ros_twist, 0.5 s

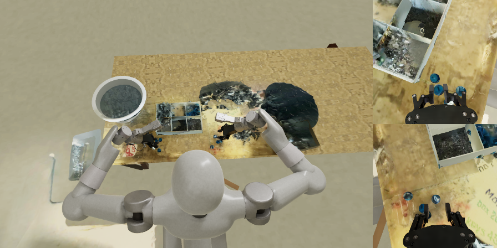R 408 -164 48, 12 55 -82, 98 -21 0, 34. L 393 202 33, 23 -52 -83, -91 -41 0, 19. Camera -95 45 1158, 46 -2 -89, -5 -100 -1

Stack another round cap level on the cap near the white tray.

right_twist: {linear: {x: 0.000, y: 0.000, z: 0.000}, angular: {x: 0.00, y: 0.00, z: 0.00}}
right_gripper: {position: 0.033}
left_twist: {linear: {x: -0.009, y: -0.052, z: 0.010}, angular: {x: 0.00, y: -0.01, z: -0.10}}
left_gripper: {position: 0.007}
